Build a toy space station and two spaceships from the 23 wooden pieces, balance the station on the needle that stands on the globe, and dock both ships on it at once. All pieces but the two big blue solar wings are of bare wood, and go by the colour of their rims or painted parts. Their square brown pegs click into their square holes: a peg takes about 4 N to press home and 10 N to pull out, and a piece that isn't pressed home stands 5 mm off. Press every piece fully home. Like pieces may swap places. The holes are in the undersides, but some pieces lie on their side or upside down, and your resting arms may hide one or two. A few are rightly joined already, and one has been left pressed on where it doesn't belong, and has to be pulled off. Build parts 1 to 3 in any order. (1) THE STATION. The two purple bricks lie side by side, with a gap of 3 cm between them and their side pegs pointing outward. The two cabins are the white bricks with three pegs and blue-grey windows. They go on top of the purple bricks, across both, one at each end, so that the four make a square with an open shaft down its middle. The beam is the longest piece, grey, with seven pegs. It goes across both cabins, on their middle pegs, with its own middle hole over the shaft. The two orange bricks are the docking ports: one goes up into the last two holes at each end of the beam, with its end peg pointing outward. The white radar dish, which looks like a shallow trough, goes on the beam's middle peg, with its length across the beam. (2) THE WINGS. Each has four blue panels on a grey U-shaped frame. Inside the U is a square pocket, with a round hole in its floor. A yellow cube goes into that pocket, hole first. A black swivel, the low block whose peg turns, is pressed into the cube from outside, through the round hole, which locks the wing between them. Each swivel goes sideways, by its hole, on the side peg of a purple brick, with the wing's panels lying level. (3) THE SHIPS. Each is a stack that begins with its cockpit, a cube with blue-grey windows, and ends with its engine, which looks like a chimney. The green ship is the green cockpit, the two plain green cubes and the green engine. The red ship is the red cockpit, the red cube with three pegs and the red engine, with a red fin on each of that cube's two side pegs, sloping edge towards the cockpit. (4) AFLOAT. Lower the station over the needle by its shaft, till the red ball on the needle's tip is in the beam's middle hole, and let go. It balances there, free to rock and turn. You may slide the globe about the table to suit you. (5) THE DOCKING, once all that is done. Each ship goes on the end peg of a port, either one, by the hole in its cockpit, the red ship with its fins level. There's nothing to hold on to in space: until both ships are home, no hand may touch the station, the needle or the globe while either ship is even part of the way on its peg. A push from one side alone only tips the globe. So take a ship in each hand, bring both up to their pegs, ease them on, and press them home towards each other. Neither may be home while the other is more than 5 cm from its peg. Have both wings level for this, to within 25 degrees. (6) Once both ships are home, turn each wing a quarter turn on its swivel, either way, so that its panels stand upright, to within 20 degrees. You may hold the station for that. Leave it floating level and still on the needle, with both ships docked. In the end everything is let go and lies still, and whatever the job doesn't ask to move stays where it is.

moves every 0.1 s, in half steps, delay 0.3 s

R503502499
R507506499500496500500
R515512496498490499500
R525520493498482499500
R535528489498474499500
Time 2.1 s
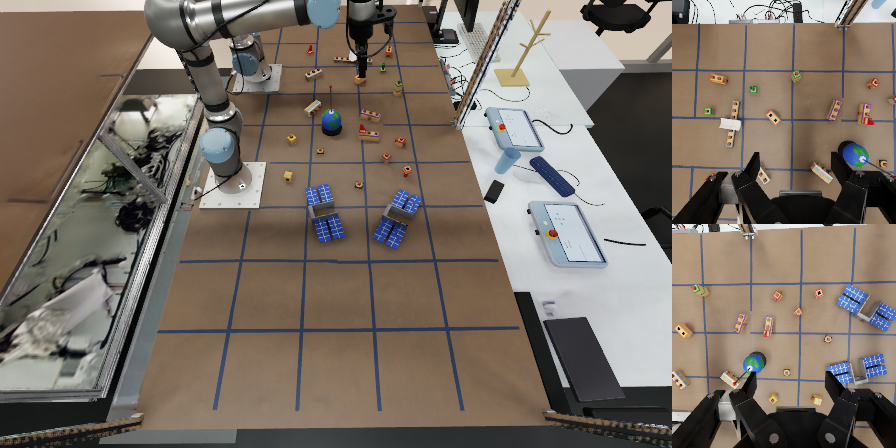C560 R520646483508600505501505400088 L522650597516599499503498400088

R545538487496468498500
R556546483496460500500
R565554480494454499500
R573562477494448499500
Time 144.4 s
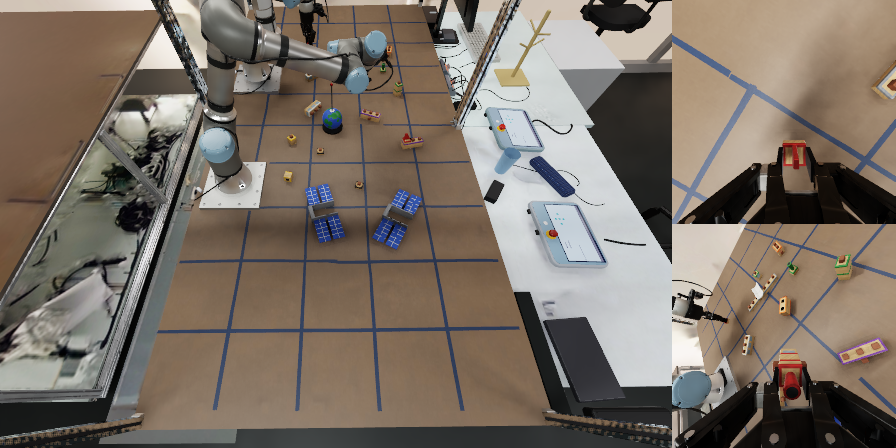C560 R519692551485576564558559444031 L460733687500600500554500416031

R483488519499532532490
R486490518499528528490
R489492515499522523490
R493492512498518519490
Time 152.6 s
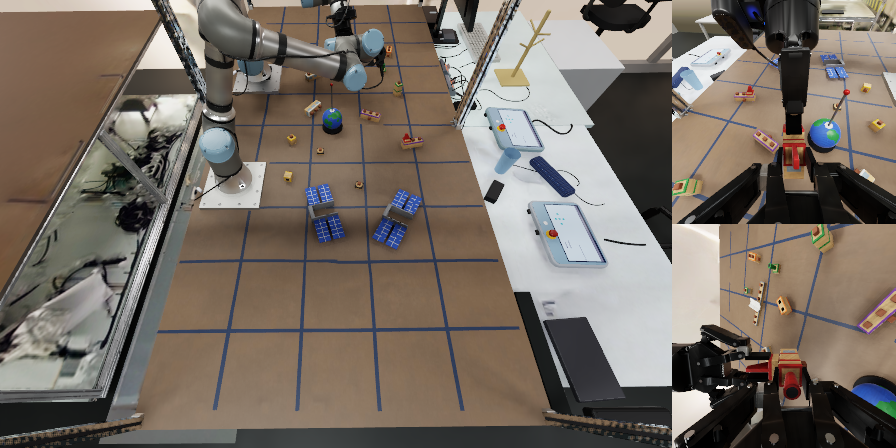C560 R515688556482572567519570431031 L514688564519570431403500474031

L501502498
L501504498
hold
hold
L500500500
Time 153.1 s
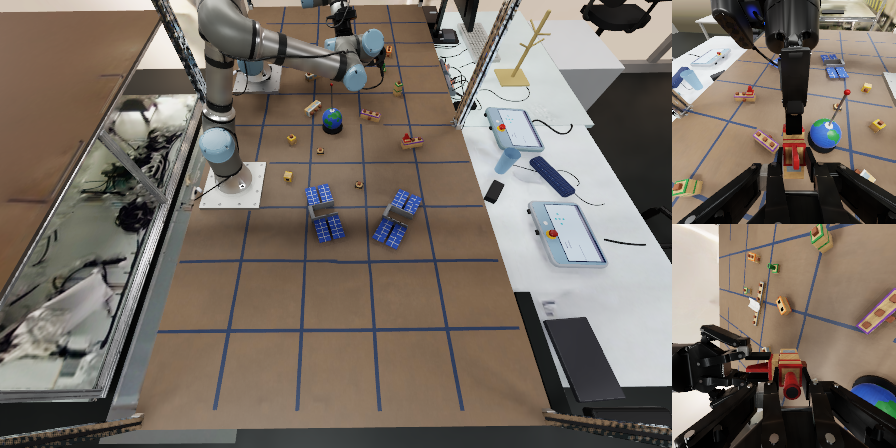C560 R515689556482572567519570431031 L514688564519570431403500474031

hold
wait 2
L500500500500500500525
L500500500500500500525
L500500500500500500525
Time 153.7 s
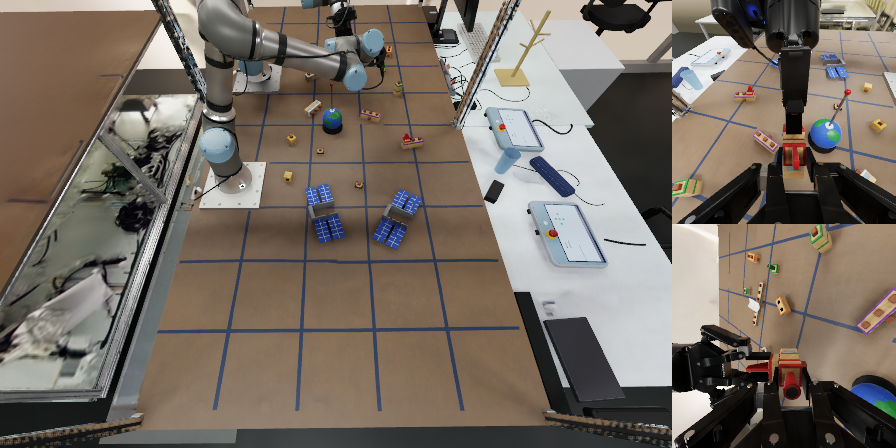C560 R515689556482572567519570431031 L514688564519570431403500474031

L500500500500500500525
L500500500500500500522
L500498500500500500507
hold
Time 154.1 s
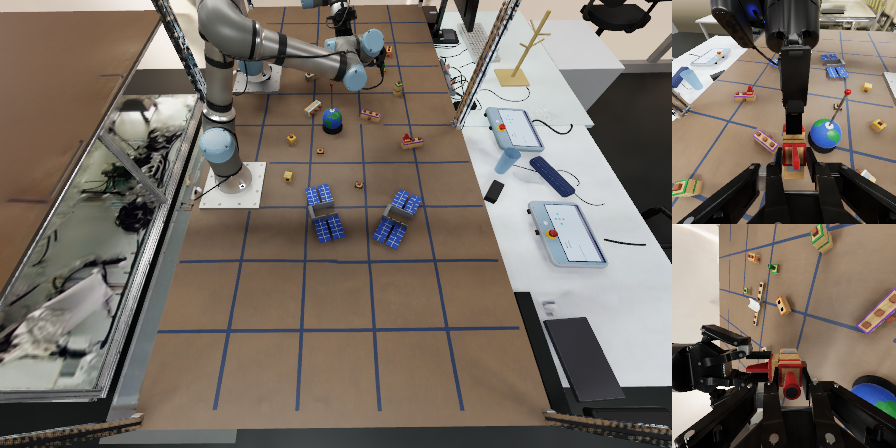C560 R515688556482572567519570431031 L514688564519570431403500474041

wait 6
L496482518
L491464535
L487450551
L484438563
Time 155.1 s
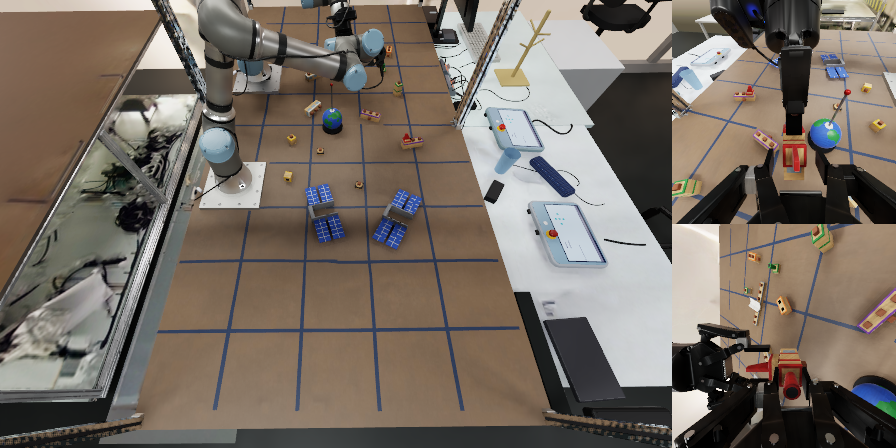C560 R515688556482572568519570431031 L514688563518570431403500474056

L487450549
L491464535
L496480520
L498490510
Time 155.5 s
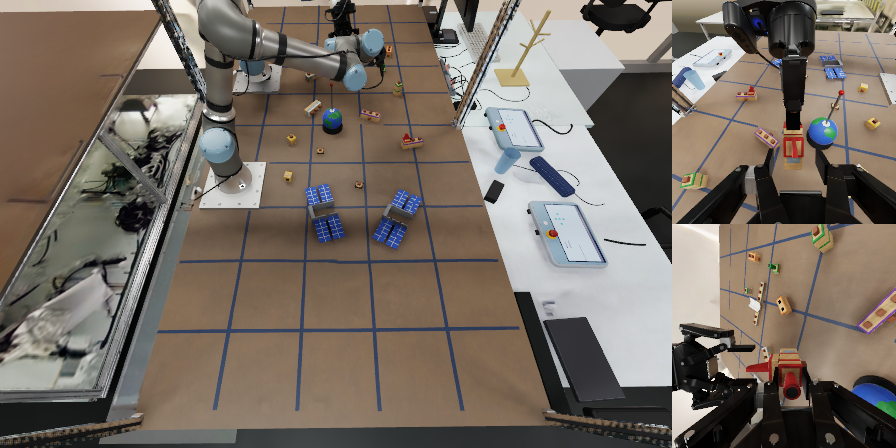C560 R515688556482572568519570431031 L513683569518570431403500474056

L498496506
hold
hold
hold
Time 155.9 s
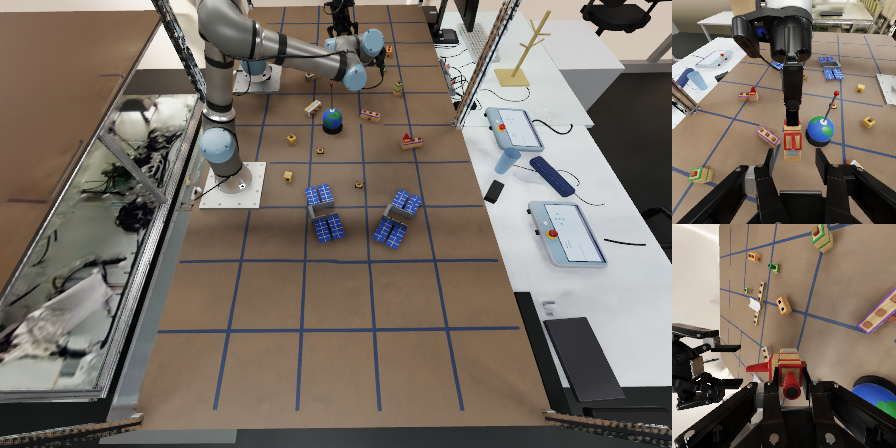C560 R515688556482572567519570431031 L512680572518570431403500474056

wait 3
L501500503504500502500
L505496513513500506500
L508488532526502511500
L510472552543502517500
L511454575558502523500
